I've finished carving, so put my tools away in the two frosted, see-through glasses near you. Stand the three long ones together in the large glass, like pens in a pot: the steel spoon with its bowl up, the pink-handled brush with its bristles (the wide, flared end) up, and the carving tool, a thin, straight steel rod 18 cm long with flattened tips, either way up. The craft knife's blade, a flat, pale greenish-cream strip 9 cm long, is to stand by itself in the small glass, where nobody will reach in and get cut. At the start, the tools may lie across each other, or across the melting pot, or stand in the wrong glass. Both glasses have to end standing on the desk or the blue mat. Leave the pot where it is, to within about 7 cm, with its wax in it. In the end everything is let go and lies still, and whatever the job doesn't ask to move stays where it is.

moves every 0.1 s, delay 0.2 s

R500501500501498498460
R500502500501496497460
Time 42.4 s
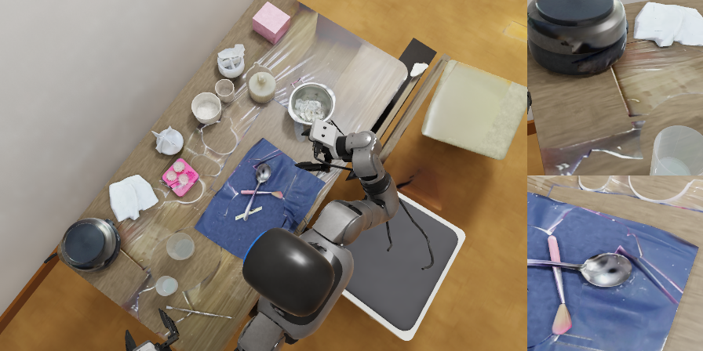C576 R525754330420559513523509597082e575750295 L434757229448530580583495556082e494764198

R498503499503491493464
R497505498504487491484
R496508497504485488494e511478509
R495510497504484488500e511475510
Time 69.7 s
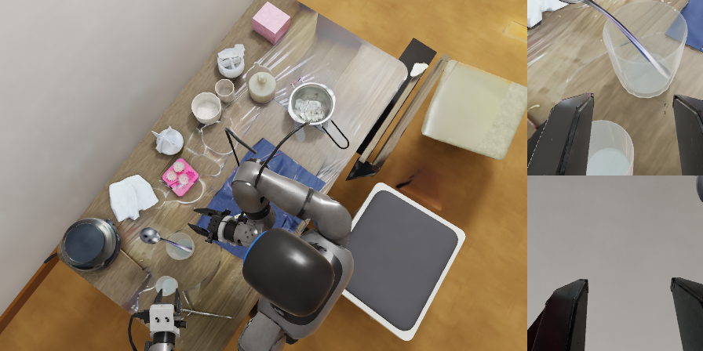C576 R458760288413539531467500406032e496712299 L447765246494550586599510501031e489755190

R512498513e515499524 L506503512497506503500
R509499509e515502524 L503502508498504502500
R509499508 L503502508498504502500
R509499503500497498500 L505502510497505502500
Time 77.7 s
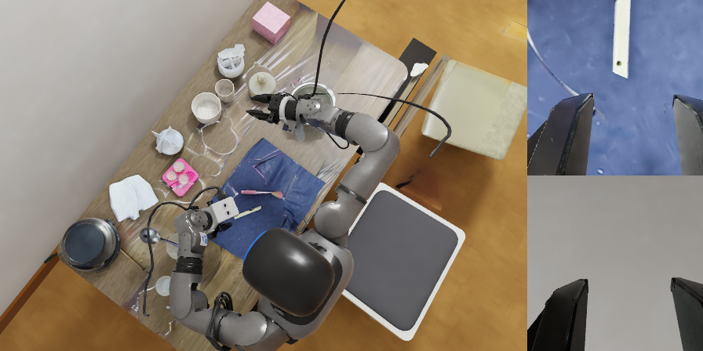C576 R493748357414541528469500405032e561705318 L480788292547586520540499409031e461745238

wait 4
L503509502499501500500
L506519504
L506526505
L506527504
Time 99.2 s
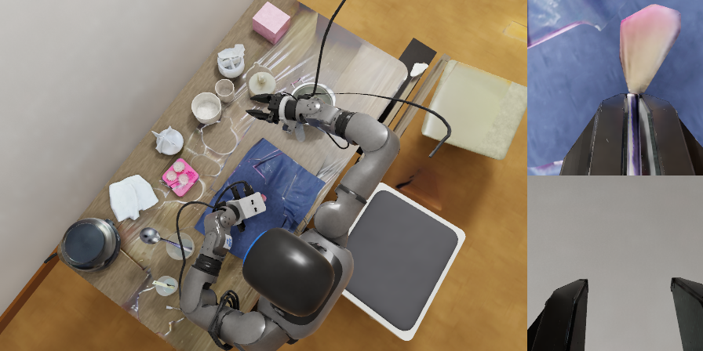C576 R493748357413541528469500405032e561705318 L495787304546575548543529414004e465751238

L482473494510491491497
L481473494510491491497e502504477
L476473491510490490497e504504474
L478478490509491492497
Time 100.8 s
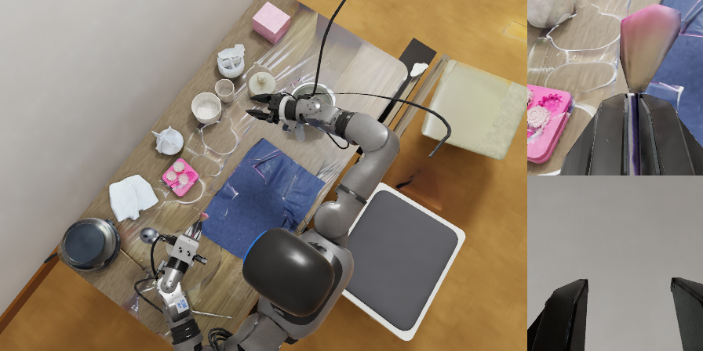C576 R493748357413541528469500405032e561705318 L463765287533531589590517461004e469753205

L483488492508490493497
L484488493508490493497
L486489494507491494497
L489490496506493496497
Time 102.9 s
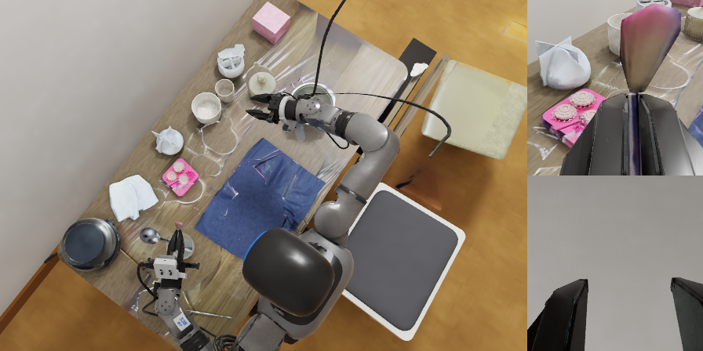C576 R493748357413541528469500405032e561705318 L451762281507508599600497493004e478758200

hold
L500511498
L499521497
L500530496
L501530497
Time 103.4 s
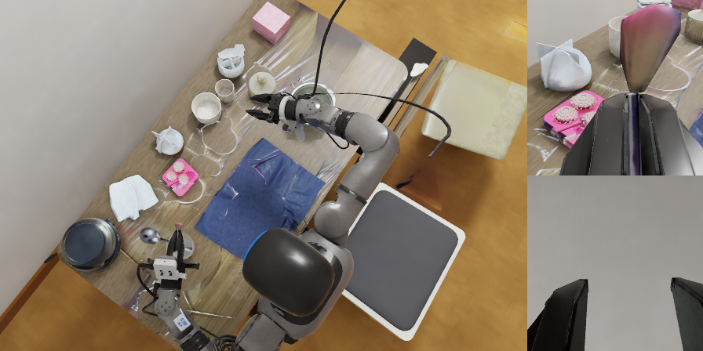C576 R493748357413541528469500405032e561705318 L450762281506507600600497494004e478758201

L502526497
L502521498
L503518498
L503515499
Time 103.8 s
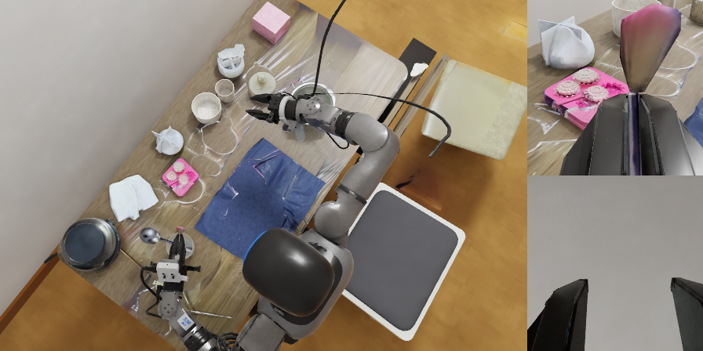C576 R493748357413541528469500405032e561705318 L450771279506507600600497494004e480761202

L503513499
L503512500
L503512500
L504511500
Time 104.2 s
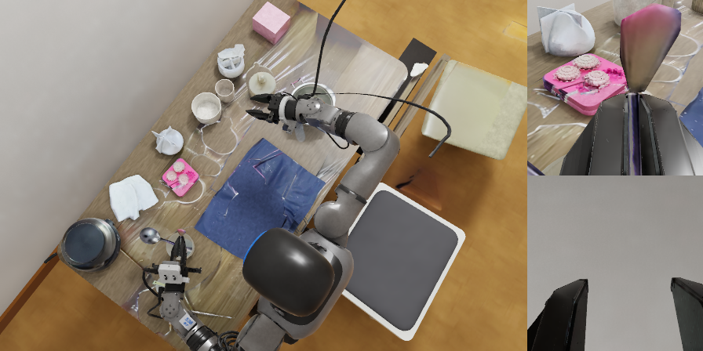C576 R493748357413541528469500405032e561705318 L450775279506507600600498495004e481762203

L504509501
L504506502
L503505502
L503503502
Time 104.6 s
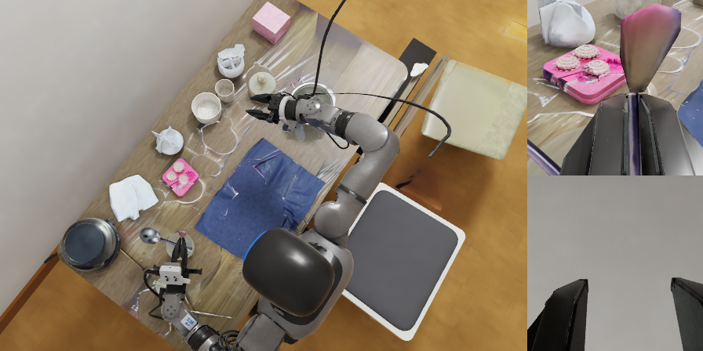C576 R493748357413541528469500405032e561705318 L450778278505507600600497495004e482763204

L504502502
L504502502
L504501502
L503501502
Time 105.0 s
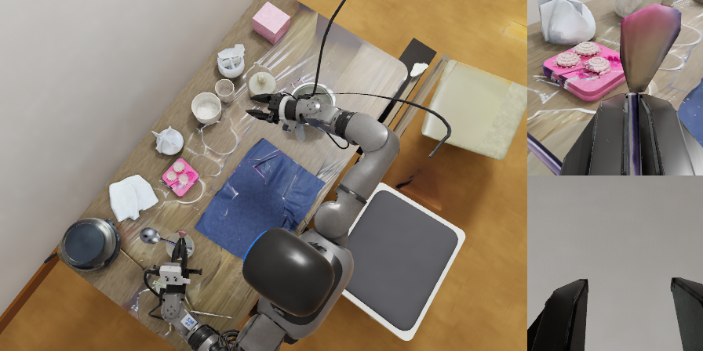C576 R493748357413541528469500405032e561705318 L450779278505508600600497495004e482763204

L502501501
hold
hold
hold
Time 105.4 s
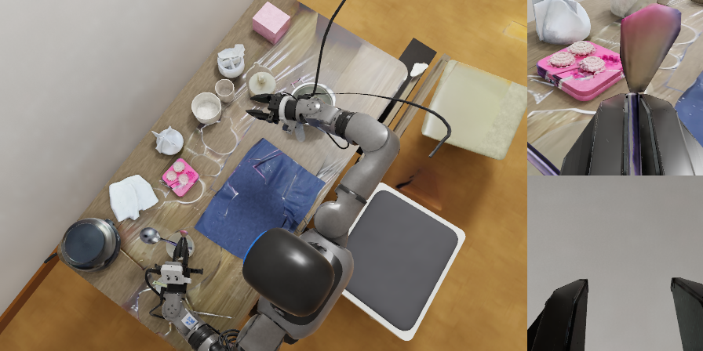C576 R493748357413541528469500405032e561705318 L451779278507508599600497494004e482763205

hold
L500500500500500500527
L500500500500500500527
L500500500500500500519
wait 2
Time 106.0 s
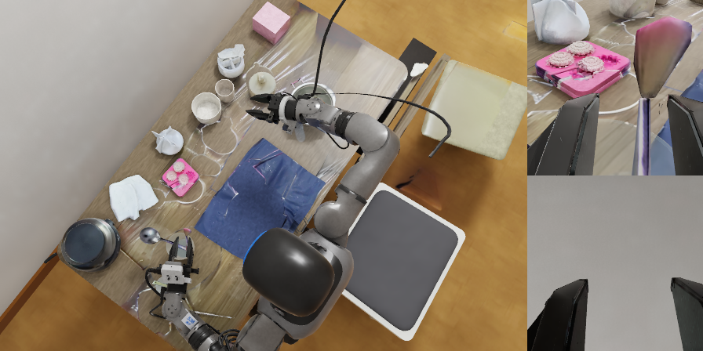C576 R493748357413541528469500405032e561705318 L451779278507508599600497493028e482763205

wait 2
L499498495
L499497490
L498493478499501501500
L496489469499501502500
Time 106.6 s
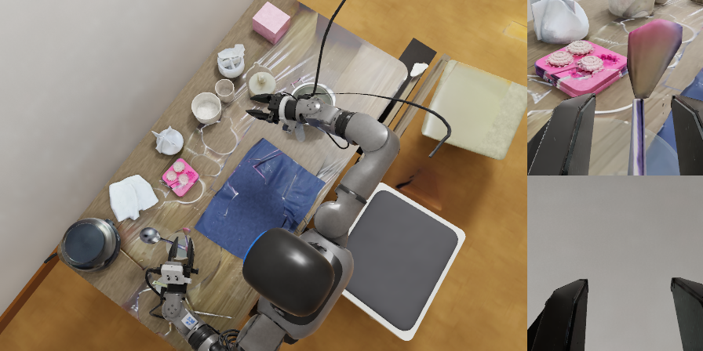C576 R493748357413541528469500405032e561705318 L451779278507508599600498493030e482763204

L497486470497505505500
L498486476496508508500
L500489482493511511500
L500492485492512513500
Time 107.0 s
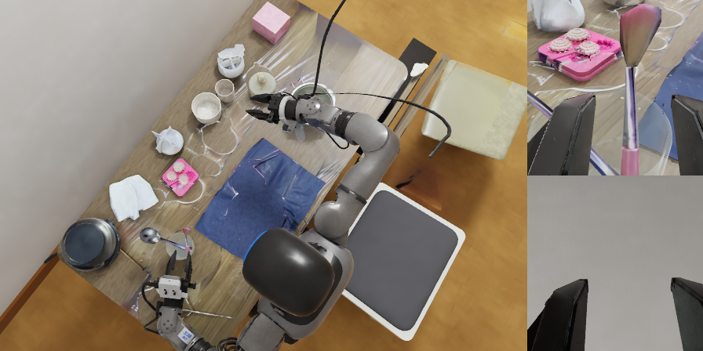C576 R493748357413541528469500405032e561705318 L451777269512513598599501488030e482759198

L502495486490513514500
L502496486490513514500
L503498484489513514500
L504498484490513514500
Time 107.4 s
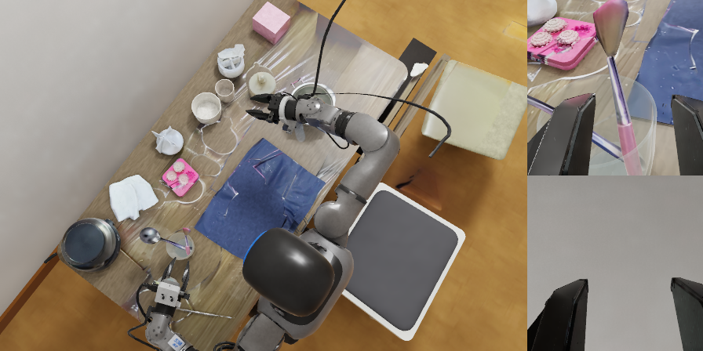C576 R493748357413541528469500405032e561705318 L452774263524525594595514472030e478754195

L504499482490513515500
L504499482490513515500
L504499481489513515500
L504501480489513515500
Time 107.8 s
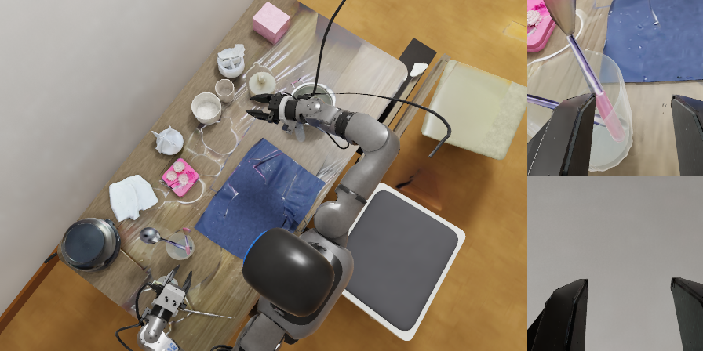C576 R493748357413541528469500405032e561705318 L454774258535542584585524453030e475749193

L505502480489513515500
L505503479490513515500
L505503479490513515500
L504503480490513515500
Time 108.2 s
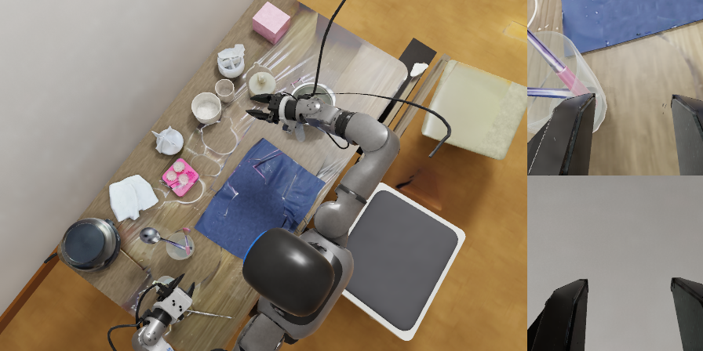C576 R493748357413541528469500405032e561705318 L457775251540559571571530436030e474744190

L504504480489513515500
L504505480489513515500
L504505481489513515500
L504505481490513515500e500479493
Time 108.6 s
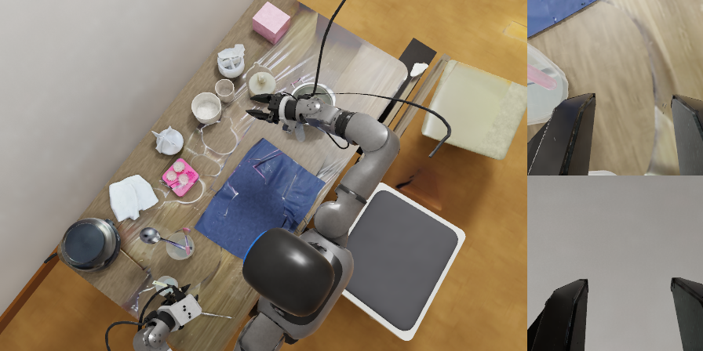C576 R493748357413541528469500405032e561705318 L460777245539573555553531421030e474739188

L503506482490513515500e500479494
L503507484490513515500
L502507487491513515500
L501507486490513516500
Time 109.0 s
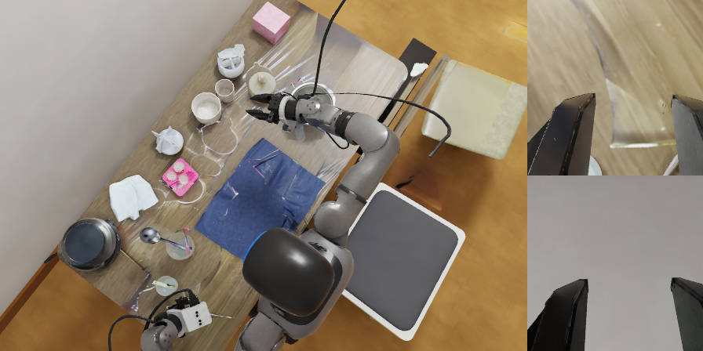C576 R493748357413541528469500405032e561705318 L462780238534586538533527410030e475733186

L500508487490513516500
L500508488489513516500
L498505493493508511500
L497505493493507510500
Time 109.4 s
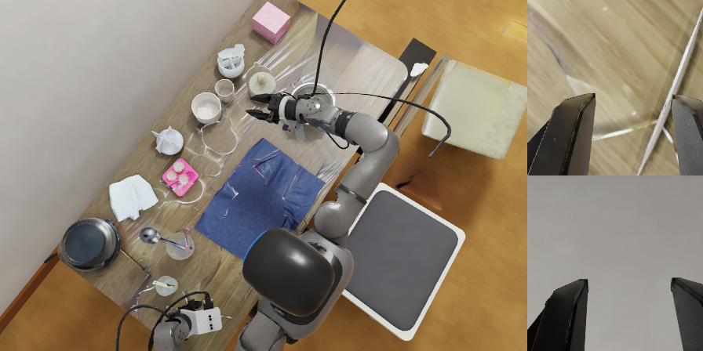C576 R493748357413541528469500405032e561705318 L465783233524594522512520403030e475730185

L497507493493507509500
L499507493492507509500
L499507493492507509500
L499508493492507510500
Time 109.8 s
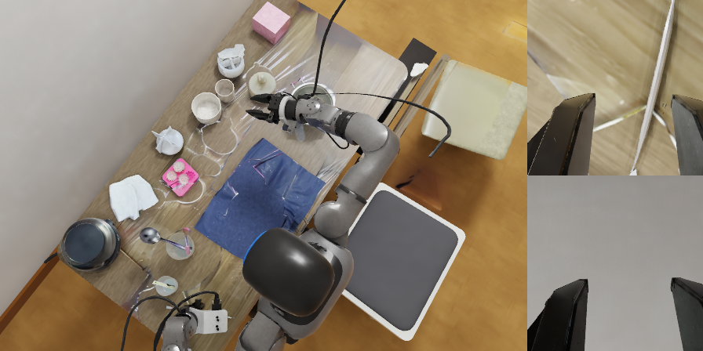C576 R493748357413541528469500405032e561705318 L465785232514598513499513401030e475730185

L498507494493507509500
L498506496494505507500
L498506497494504505500
L499504497496502503500
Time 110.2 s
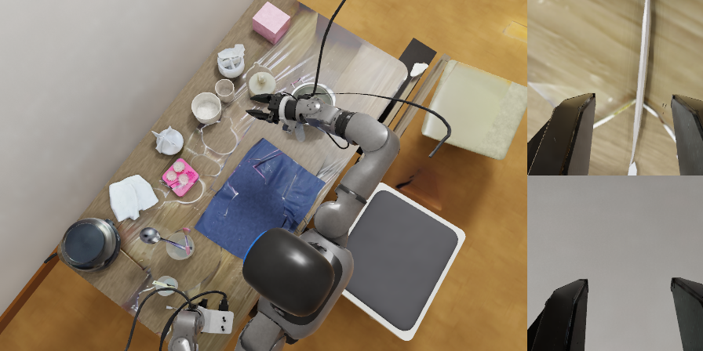C576 R493748357413541528469500405032e561705318 L465787230505600504488505401030e474731186

L500503496e498496501
L500502496e499494500
L499501497
L499501498
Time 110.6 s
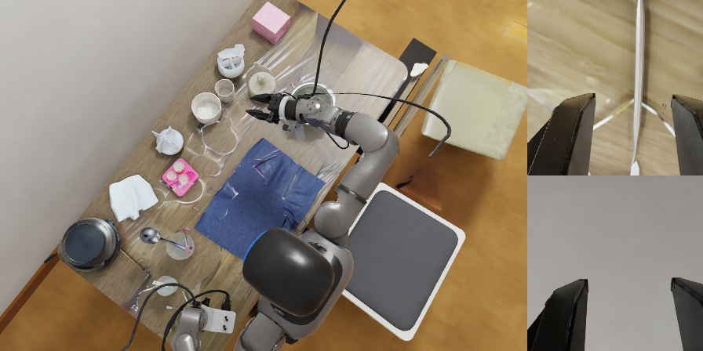C576 R493748357413541528469500405032e561705318 L465788230502600501484501401030e474732186

L498500498
L498500498
L498500499
hold
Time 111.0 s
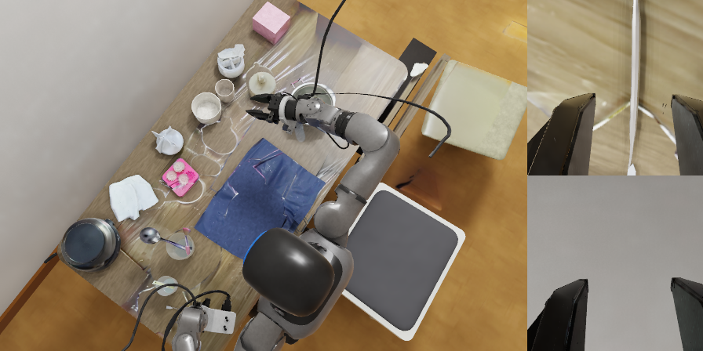C576 R493748357413541528469500405032e561705318 L465788230502600500484501401030e474731186

hold
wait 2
L499509500
L499519499
L500526498
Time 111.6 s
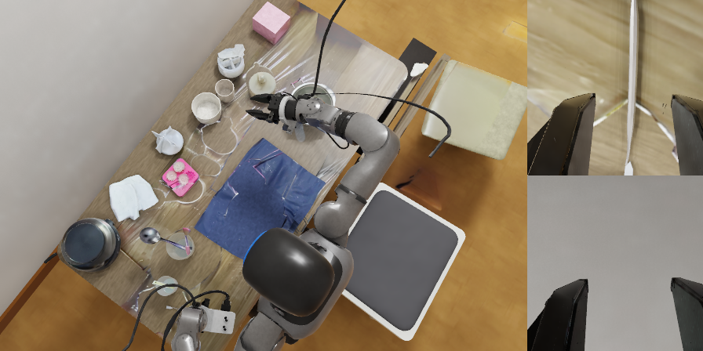C576 R493748357413541528469500405032e561705318 L464788229501600500485500401030e474731186

L501525497499500500500
L501522498
L501518499
L501511499
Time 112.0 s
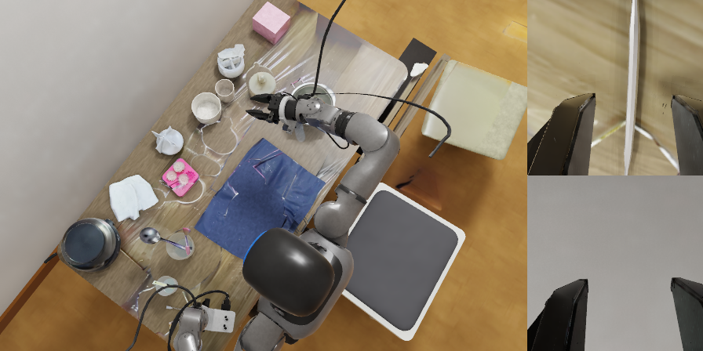C576 R493748357413541528469500405032e561705318 L464796229501600500487500401030e475737187

L501509499
L502508500
L502509501
L502509501
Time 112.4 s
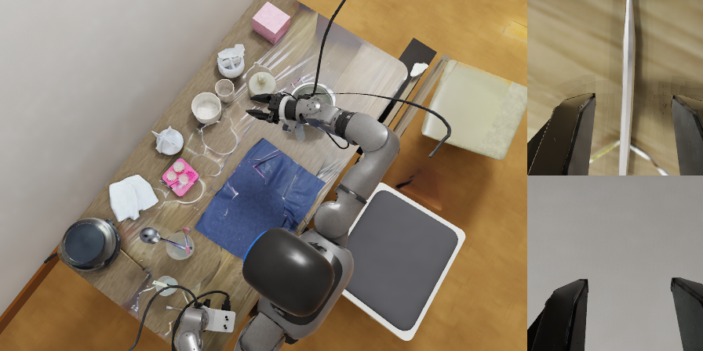C576 R493748357413541528469500405032e561705318 L464800229501600500487500401030e475740187

L502509501
L502509501
L502506501
L502503501
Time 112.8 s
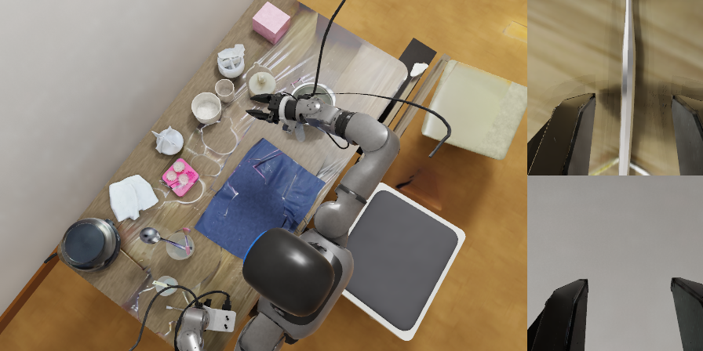C576 R493748357413541528469500405032e561705318 L464803228501600500487500401030e476741188

L502502501
L503502501
L503502501
L503502501
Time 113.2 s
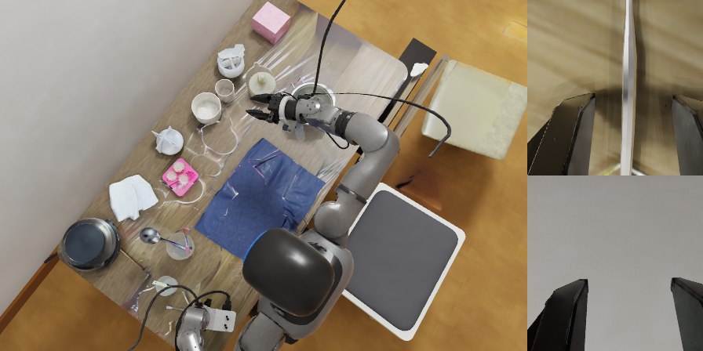C576 R493748357413541528469500405032e561705318 L464804229500600500486500401030e476742188

L503502501
L503502501
L503502501
L503502501
L503502501
L503502501
L503502501
L503502500
L503502501500500499470
L503502501500500499470
L503502500500500499484
L504501500
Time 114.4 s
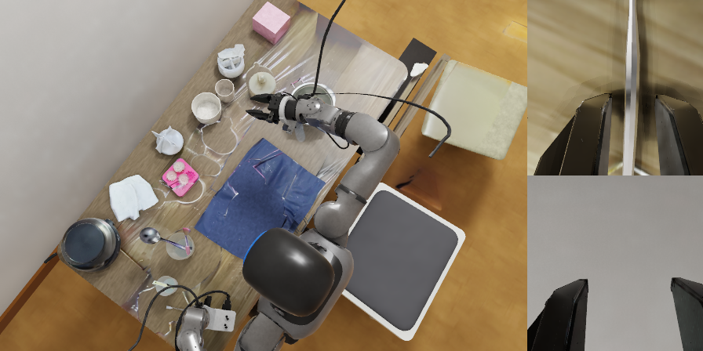C576 R493748357413541528469500405032e561705318 L463804229500600500486500401010e476742188

L503501500
L503501500
L503501500
L503501500
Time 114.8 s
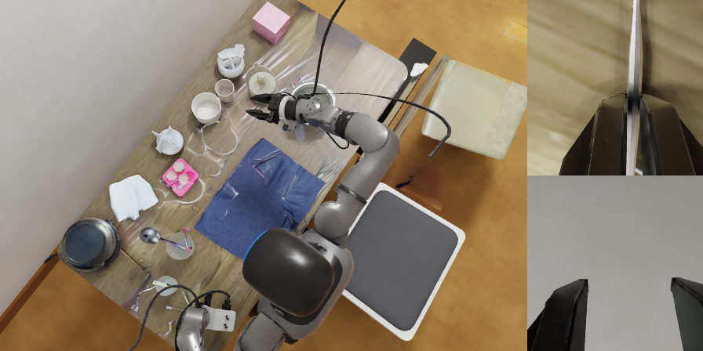C576 R493748357413541528469500405032e561705318 L463804229500600500486500401004e476742188

L503501500
L503501500
L503501500
L503501500
L503501500
L503501500
L503501500
L503497500
L503492500
L502478502500499498497
L499466506502498498497
L499461511505495495497
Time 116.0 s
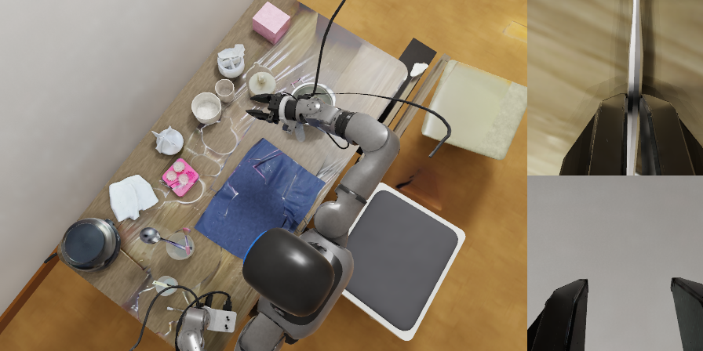C576 R493748357413541528469500405032e561705318 L464803228501600499486499401004e476741188

L499461514507492493497
L499466516509489489497
L498470518511486488497
L496473519512485487497
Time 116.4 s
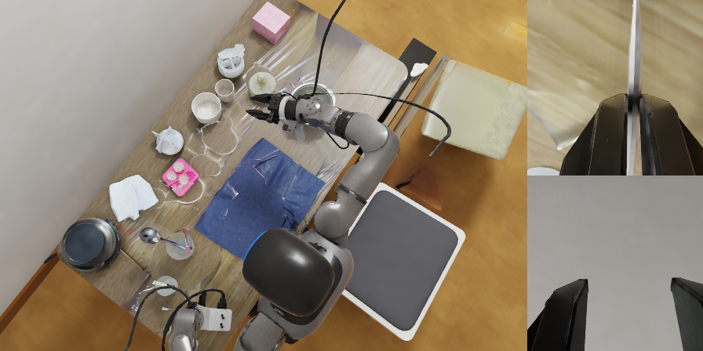C576 R493748357413541528469500405032e561705318 L463791231506600503493504400004e473734187

L495473519511484488497
L494472520511485488497
L493472521511484488497
L493473522511485487497e494493505
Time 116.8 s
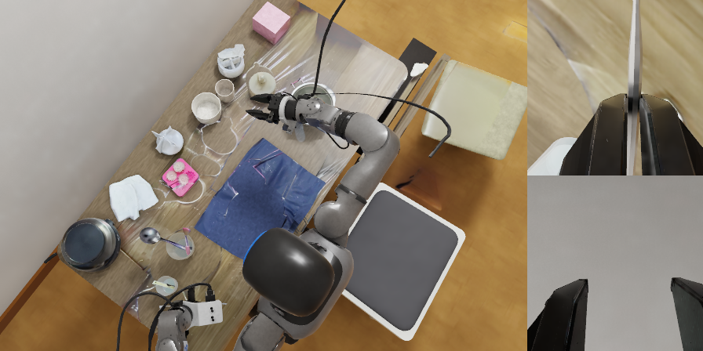C576 R493748357413541528469500405032e561705318 L462782236519597518513515402004e472731187

L493473523511484487497e493493505
L494475523511484486497
L494476524511484486497
L493476524511485487497
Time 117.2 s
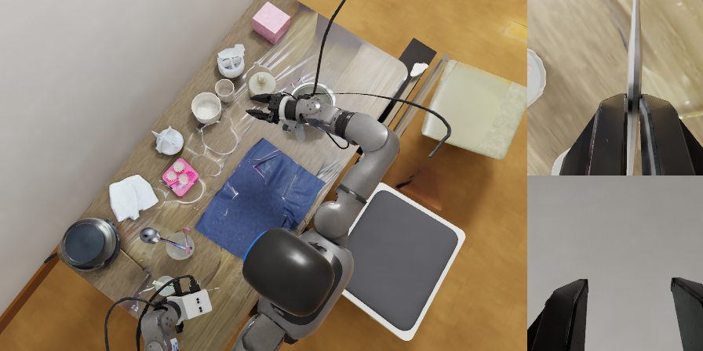C576 R493748357413541528469500405032e561705318 L459773244528590533533524409004e470730189

L493477524510485487497
L493478524510485487497
L492478524511484487497
L492479524511484487497
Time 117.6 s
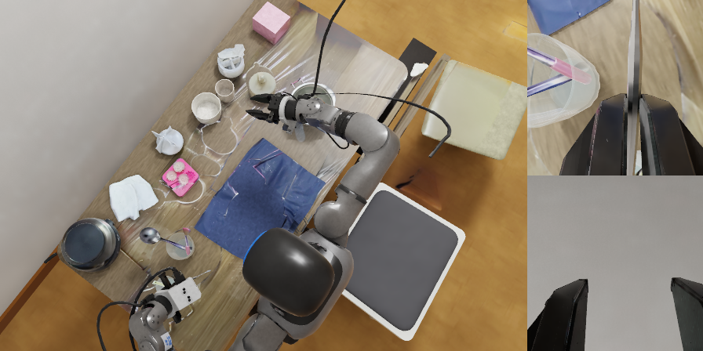C576 R493748357413541528469500405032e561705318 L457766252533580549553527420004e468732191

L491478524511484487497
L491479524512485488497
L492481523511485487497
L492482523511485488497
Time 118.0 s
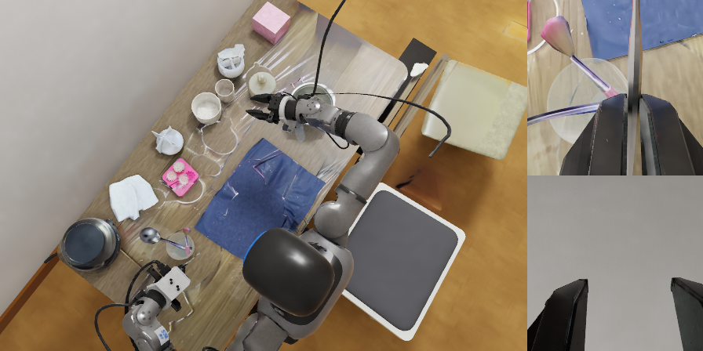C576 R493748357413541528469500405032e561705318 L455761260534568564571526435004e467734194

L491482523512484488497
L492484521512485488497
L493483520512485489497
L493485518512485489497
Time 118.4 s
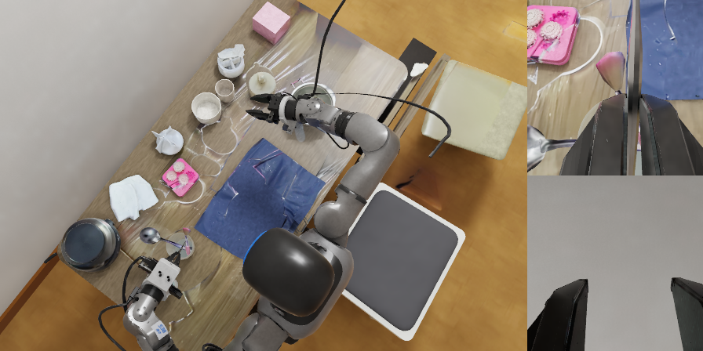C576 R493748357413541528469500405032e561705318 L452757268530555578586520453004e466737196

L494487516512485489497
L496488511509490493497
L496489510508490493497
L495490510509490493497
